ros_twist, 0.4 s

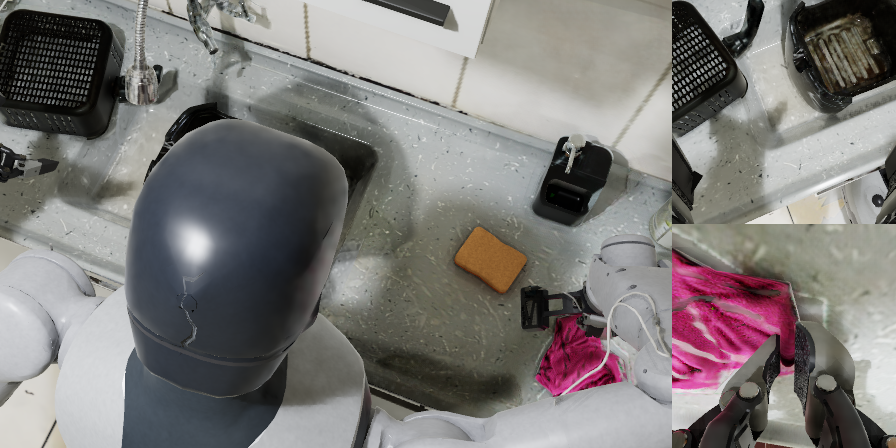R 375 -426 16, 0 0 -100, 95 32 0, 8. L 254 449 279, 76 -29 -58, -38 -93 -2, 121. Camera -97 -171 1374, 33 13 -94, 37 -93 0

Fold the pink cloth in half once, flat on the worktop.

right_twist: {linear: {x: 0.012, y: 0.003, z: 0.098}, angular: {x: -0.11, y: -0.16, z: -0.16}}
right_gripper: {position: 0.000}
left_twist: {linear: {x: 0.000, y: 0.000, z: 0.000}, angular: {x: 0.00, y: 0.00, z: 0.00}}
left_gripper: {position: 0.121}
